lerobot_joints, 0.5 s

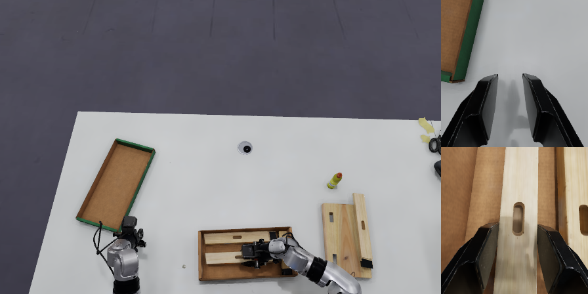R joints -33 -48 53 -23 22 40 42, 204 -17 32, -4 64 -77, 100 4 -1, 34. L joints -9 49 18 -11 -8 84 -42, 278 324 68, 54 -3 -84, -5 -100 0, 24. Camera 42 37 1137, 45 2 -89, 1 -100 -2
{"right_j1.pos": -32.9, "right_j2.pos": -48.3, "right_j3.pos": 52.8, "right_j4.pos": -22.6, "right_j5.pos": 22.3, "right_j6.pos": 39.9, "right_j7.pos": 42.4, "right_grip.pos": 40, "left_j1.pos": -8.9, "left_j2.pos": 49.0, "left_j3.pos": 17.5, "left_j4.pos": -11.5, "left_j5.pos": -8.4, "left_j6.pos": 83.6, "left_j7.pos": -41.8, "left_grip.pos": 28}

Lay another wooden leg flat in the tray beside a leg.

{"right_j1.pos": -27.9, "right_j2.pos": -49.6, "right_j3.pos": 54.2, "right_j4.pos": -28.3, "right_j5.pos": 21.2, "right_j6.pos": 40.1, "right_j7.pos": 38.2, "right_grip.pos": 0, "left_j1.pos": -8.9, "left_j2.pos": 49.0, "left_j3.pos": 17.5, "left_j4.pos": -11.5, "left_j5.pos": -8.4, "left_j6.pos": 83.6, "left_j7.pos": -41.8, "left_grip.pos": 28}
